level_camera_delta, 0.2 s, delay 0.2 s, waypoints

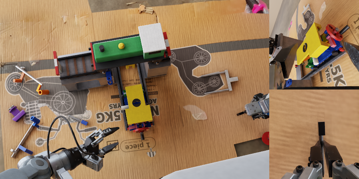R 432 1186 244, -23 97 0, -34 -8 94, 6. L -60 1069 134, 80 39 45, -6 80 -59, 73. Camera 1206, 0 96 27, 100 0 0

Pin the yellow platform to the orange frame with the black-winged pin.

R475476496501500500494 L501495503514502502488
